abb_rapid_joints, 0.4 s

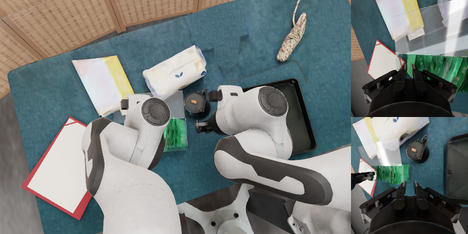R joints 43 -5 -9 -152 37 159 -28, 380 25 155, 7 33 -94, -26 -91 -34, 24. L joints -32 5 29 -147 37 151 -67, 451 261 103, 8 33 -94, -23 -91 -34, 15. Camera 284 155 1022, 19 -6 -98, -32 -95 0
T_ROB_R: MoveAbsJ [43.4,-4.6,-8.8,-152.2,36.8,158.5,-28.0], vmax, fine, tool0;
T_ROB_R: g_MoveTo 23.6;
T_ROB_L: MoveAbsJ [-32.3,5.2,29.2,-147.5,37.0,150.5,-67.1], vmax, fine, tool0;
T_ROB_L: g_MoveTo 15.3;

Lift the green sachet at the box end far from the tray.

T_ROB_R: MoveAbsJ [45.7,7.6,-6.6,-144.2,46.3,162.6,-34.7], vmax, fine, tool0;
T_ROB_L: MoveAbsJ [-32.2,5.2,29.2,-147.5,37.0,150.6,-67.1], vmax, fine, tool0;
T_ROB_L: g_MoveTo 15.2;
